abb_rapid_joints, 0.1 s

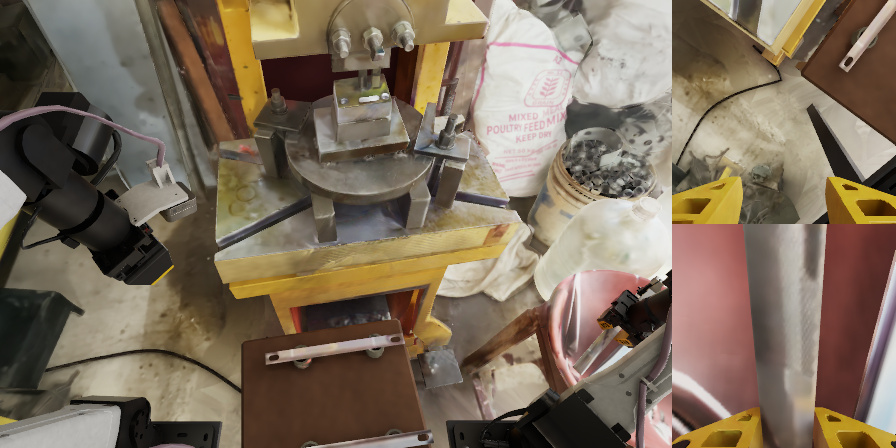R joints -56 146 81 -26 -6 -5, 239 -590 532, 9 7 -99, -77 -62 -11, 21. L joints -2 71 72 -82 8 43, 213 244 896, 14 -15 -98, -71 -70 0, 39. Camera -59 -19 1347, 58 2 -81, 0 -100 -2
T_ROB_R: MoveAbsJ [-55.7,145.9,81.3,-26.1,-6.1,-4.6], vmax, fine, tool0;
T_ROB_R: g_MoveTo 21.2;
T_ROB_L: MoveAbsJ [-2.0,71.0,71.6,-82.5,8.4,43.1], vmax, fine, tool0;
T_ROB_L: g_MoveTo 38.9;

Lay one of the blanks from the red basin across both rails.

T_ROB_R: MoveAbsJ [-55.7,143.4,80.9,-26.0,-6.2,-4.6], vmax, fine, tool0;
T_ROB_R: g_MoveTo 0.0;
T_ROB_L: g_MoveTo 40.2;
